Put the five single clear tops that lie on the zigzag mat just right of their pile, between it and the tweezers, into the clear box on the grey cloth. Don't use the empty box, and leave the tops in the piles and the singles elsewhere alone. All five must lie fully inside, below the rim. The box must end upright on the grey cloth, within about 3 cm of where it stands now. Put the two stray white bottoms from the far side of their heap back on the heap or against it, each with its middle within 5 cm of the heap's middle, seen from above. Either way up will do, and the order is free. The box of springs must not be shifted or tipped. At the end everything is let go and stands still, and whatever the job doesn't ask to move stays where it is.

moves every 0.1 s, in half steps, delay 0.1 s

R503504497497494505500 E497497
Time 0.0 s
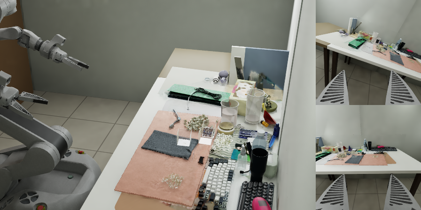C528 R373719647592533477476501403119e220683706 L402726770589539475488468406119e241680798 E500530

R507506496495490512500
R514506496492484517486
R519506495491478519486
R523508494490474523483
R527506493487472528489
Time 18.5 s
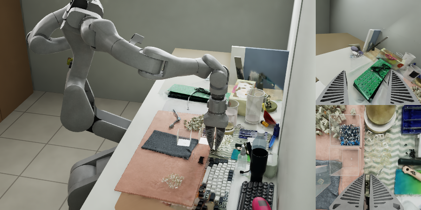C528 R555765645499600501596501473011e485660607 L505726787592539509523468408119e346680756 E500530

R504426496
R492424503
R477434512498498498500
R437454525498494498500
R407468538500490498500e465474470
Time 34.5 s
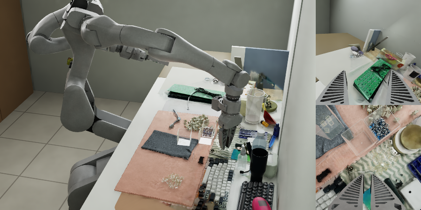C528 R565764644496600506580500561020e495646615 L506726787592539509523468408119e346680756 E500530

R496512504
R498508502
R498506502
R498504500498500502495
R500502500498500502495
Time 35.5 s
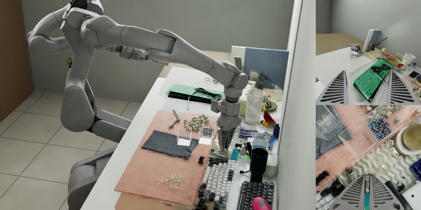C528 R565766645495600505580501560011e495647615 L506726787592539509523468408119e346680756 E500530

R498500500500500500495
R500500500500500500509
hold
hold
hold
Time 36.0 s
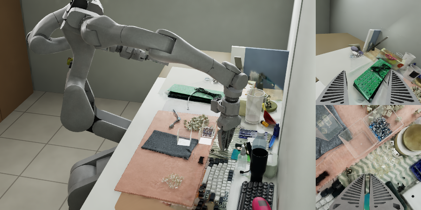C528 R565766645495600505580501560011e495647615 L506726787592539509523468408119e346680756 E500530

R502490496
R505478492
R505458489500504500500
R505444489500508500500
R474440501498524498500
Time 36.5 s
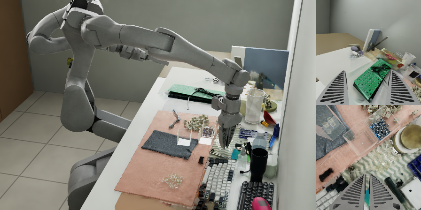C528 R565761643495600505581501559011e493644613 L506726787592539509523468408119e346680756 E500530

R442440514498536498500
R420446529498548498500
R411458536496556496500
R405470540496560496500
R403476540496562498500
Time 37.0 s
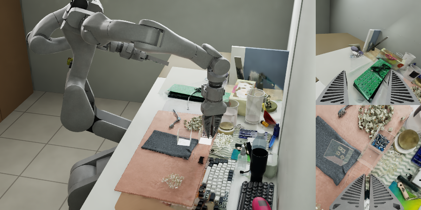C528 R547751648497600503597502524011e482635603 L506726787592539509523468408119e346680756 E500530

R405488536494554497500
R412496534494544497500
R425510524496530500500
R438522513498518502500
R465532506500510502500
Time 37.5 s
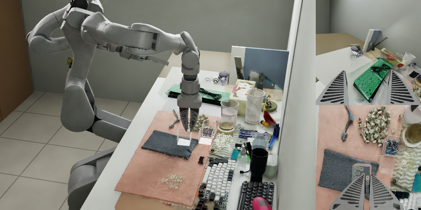C528 R526749656500600500599500484011e478637600 L506726787592539509523468408119e346680756 E500530

R486540500
R496530502
R500518504e511494507
R502508504500500500514e509486507
R510498503
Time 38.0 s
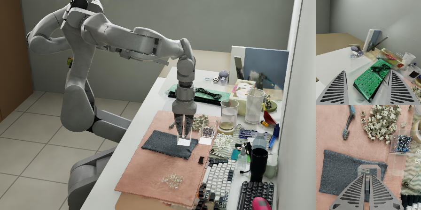C528 R522757656499600500598501481014e479640600 L506726787592539509523468408119e346680756 E500530

R508496503500498500495
R504498502500500500495
R506498503500500498495
R504498502
hold
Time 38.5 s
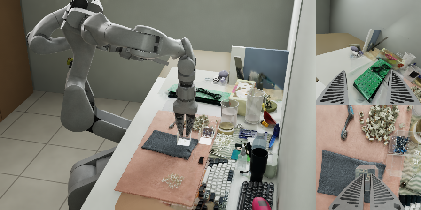C528 R523757656499600500598500481014e480639601 L506726787592539509523468408119e346680756 E500530

hold
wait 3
R498500500500500500505
R498500500500500500505
hold
hold
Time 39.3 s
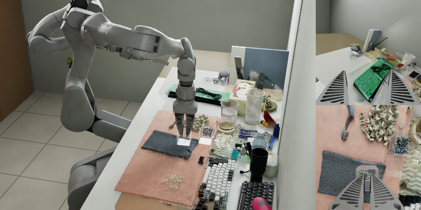C528 R523757657500600500598500481016e479639601 L506726787592539509523468408119e346680756 E500530

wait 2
R500488500
R500476500
R506462499
R512454497
R542466487500496500500
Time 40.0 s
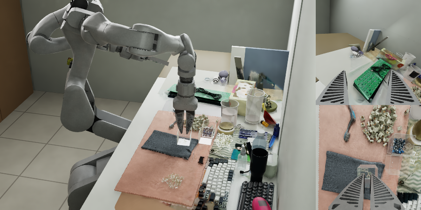C528 R523751657499600500598501481016e479636601 L506726787592539509523468408119e346680756 E500530

R569480479500492500500e515466514
R603492475500488498500e528472523
R626496470500484496500
R627514464500482500500
R623526463498480502500
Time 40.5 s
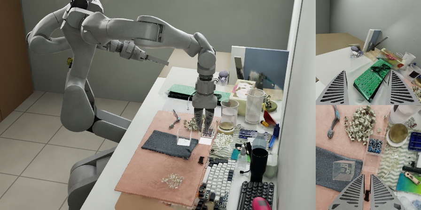C528 R546748651500600501600500491016e484632605 L506726787592539509523468408119e346680756 E500530

R608536468498482500500
R593542474500486500500e544552541
R562544481500490502500e532552534
R532548483500494504500
R517538494
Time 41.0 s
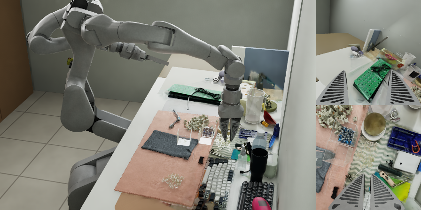C528 R569756644500600501600500503016e495640615 L506726787592539509523468408119e346680756 E500530

R510532497498496500500
R506526499
R504520500
R502514500
R502508500
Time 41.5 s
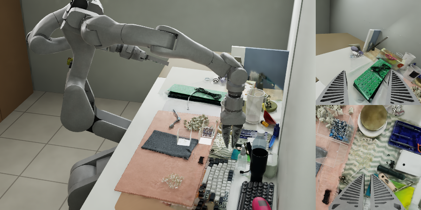C528 R571762644499600500600501504016e497644617 L506726787592539509523468408119e346680756 E500530

R504504500
R504500500
hold
R504500502
hold
hold
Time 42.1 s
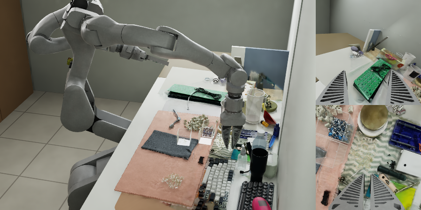C528 R571763644499600500600501505016e497645618 L506726787592539509523468408119e346680756 E500530

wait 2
R500506498
R500514498
R500516500
R500512500
R498508500
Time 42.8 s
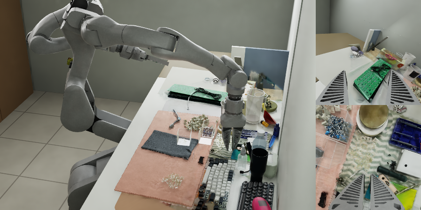C528 R572765643500600500600500505016e497646618 L506726787592539509523468408119e346680756 E500530

R498504500
R498502502502500500495
R498502502502500500495
R498502500500500502495
R498500500500500502495
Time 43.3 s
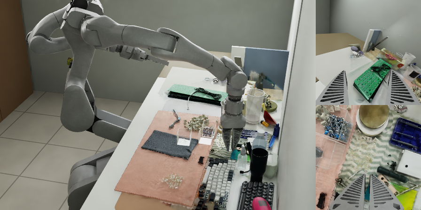C528 R572766643500600500600500505012e497647618 L506726787592539509523468408119e346680756 E500530

R498500502500500500495
R498500502500500500495
R498500502500500500509
hold
hold
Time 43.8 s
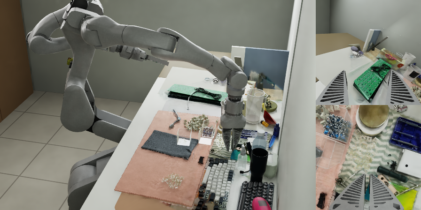C528 R572766643500600500600500505011e497647618 L506726787592539509523468408119e346680756 E500530

hold
R498490500
R498480500
R492456499
R484440500500504500500
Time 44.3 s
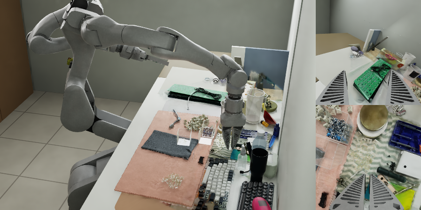C528 R571763644500600500600500505011e496645617 L506726787592539509523468408119e346680756 E500530

R455436511500510500500
R421440519500514500500
R400452527500516500500
R392464530500518500500
R386476532500518500500e452502457
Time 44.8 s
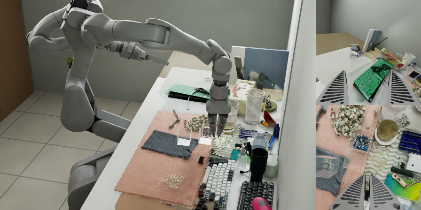C528 R554751649499600501600501495011e488636608 L506726787592539509523468408119e346680756 E500530

R384484531500518500500e456518461
R390498528500516500500
R403504521498512500500
R430514514500508502500
R451524509
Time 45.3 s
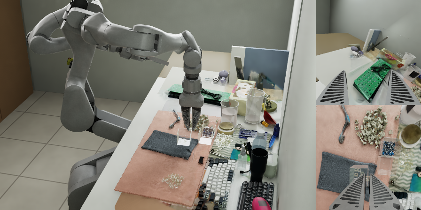C528 R528749657500600500598500483011e480638601 L506726787592539509523468408119e346680756 E500530

R473532503
R486536498
R494528499e509494507
R498518502e509486507
R510502501500500498514
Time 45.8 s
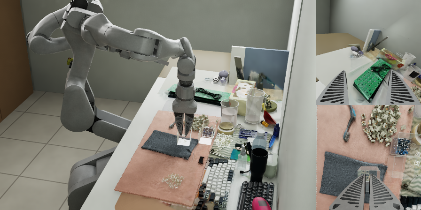C528 R523756658499600501598501482011e479641600 L506726787592539509523468408119e346680756 E500530

hold
R500502498500500500495
R500502498500500500495
R500500498498500500495e506492505
Re506492505
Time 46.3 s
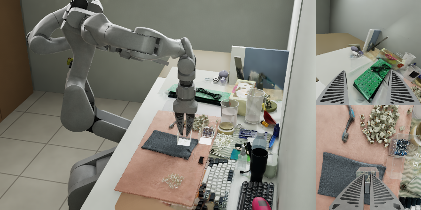C528 R523757658500600501598501482014e480640601 L506726787592539509523468408119e346680756 E500530

hold
hold
hold
R498502500500502502505
R498502500500502502505
hold
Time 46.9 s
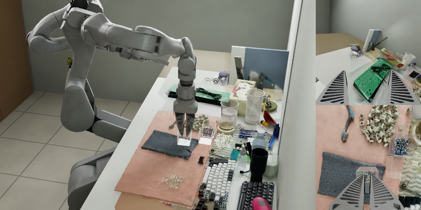C528 R524756658499600500598501481015e480639601 L506726787592539509523468408119e346680756 E500530

hold
hold
hold
hold
hold
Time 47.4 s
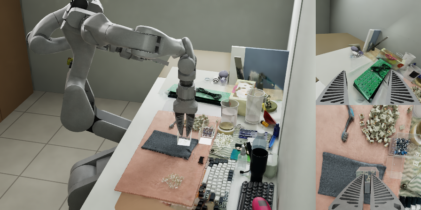C528 R523757658499600500598501481016e481639602 L506726787592539509523468408119e346680756 E500530

hold
R502488502
R502478502
R506466499500498498500
R508458497
R536468488500490500505
R561480481500482500505e507464509
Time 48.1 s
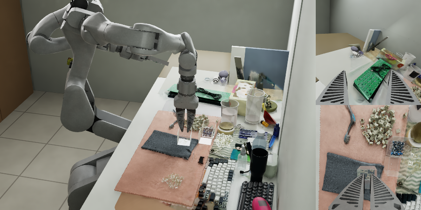C528 R525751658499600501599501483017e480636602 L506726787592539509523468408119e346680756 E500530

R589486478500472498500e516466516
R607488476500464496500
R608500472500458498500
R606508469498454500500
R598520471498454500500
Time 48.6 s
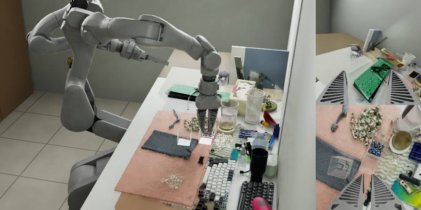C528 R548749652500600501599500513020e485632606 L506726787592539509523468408119e346680756 E500530

R595528474500456500500e544540537
R579534481500464502500
R559544480498474504500
R538540488498482502500
R521536492498488502500
